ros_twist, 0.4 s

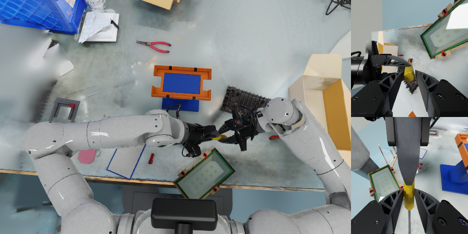R 310 -143 170, -16 65 -75, 98 19 -5, 22. L 305 -110 191, 11 -73 -67, -17 65 -74, 36. Camera 99 18 1038, 31 2 -95, 5 -100 0

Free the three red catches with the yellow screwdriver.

right_twist: {linear: {x: 0.001, y: 0.000, z: -0.001}, angular: {x: 0.00, y: 0.00, z: 0.00}}
right_gripper: {position: 0.000}
left_twist: {linear: {x: 0.001, y: -0.010, z: -0.010}, angular: {x: 0.01, y: -0.02, z: 0.01}}
left_gripper: {position: 0.000}
